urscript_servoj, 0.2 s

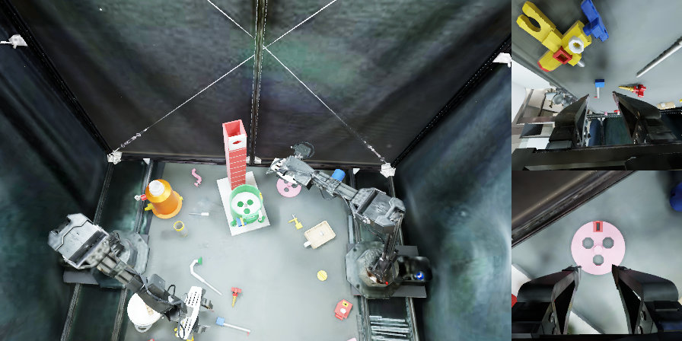R joints -40 19 1 -15 67 86, 319 -151 100, 22 -12 -97, -49 -87 0, 34. L joints -34 3 41 35 19 127, -188 114 54, -11 -50 -86, 98 -20 -1, 43. Camera -207 7 1226, 44 -2 -90, 4 -100 4
servoj([-0.6967, 0.3378, 0.0153, -0.2538, 1.1685, 1.5011]) # right
rq_move(117) # right
servoj([-0.5878, 0.0504, 0.7190, 0.6108, 0.3337, 2.2084]) # left
rq_move(77) # left

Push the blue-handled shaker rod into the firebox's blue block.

servoj([-0.7198, 0.3336, 0.0096, -0.2608, 1.1763, 1.5061]) # right
rq_move(113) # right
servoj([-0.5855, 0.0572, 0.7177, 0.6150, 0.3307, 2.2063]) # left
rq_move(80) # left
